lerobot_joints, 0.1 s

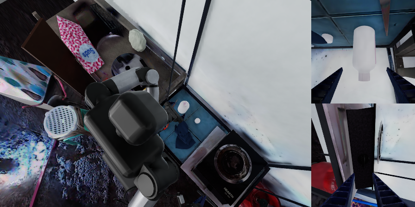R joints 39 -17 -40 -68 40 -66 -119, 87 -523 90, 94 0 -34, 34 -2 94, 40. L joints -84 15 -107 -113 17 99 139, 354 -31 126, 76 -5 -65, 6 100 -1, 99. Camera 37 -144 1196, 20 22 -95, 75 -66 0
{"right_j1.pos": 39.5, "right_j2.pos": -17.2, "right_j3.pos": -39.9, "right_j4.pos": -67.9, "right_j5.pos": 39.9, "right_j6.pos": -66.3, "right_j7.pos": -119.4, "right_grip.pos": 39, "left_j1.pos": -84.5, "left_j2.pos": 14.7, "left_j3.pos": -106.9, "left_j4.pos": -112.7, "left_j5.pos": 17.3, "left_j6.pos": 98.8, "left_j7.pos": 138.8, "left_grip.pos": 96}

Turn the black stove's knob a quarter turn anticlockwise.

{"right_j1.pos": 40.0, "right_j2.pos": -17.1, "right_j3.pos": -40.1, "right_j4.pos": -67.9, "right_j5.pos": 39.7, "right_j6.pos": -66.8, "right_j7.pos": -119.6, "right_grip.pos": 39, "left_j1.pos": -84.5, "left_j2.pos": 14.7, "left_j3.pos": -106.9, "left_j4.pos": -112.7, "left_j5.pos": 17.3, "left_j6.pos": 98.8, "left_j7.pos": 138.8, "left_grip.pos": 97}
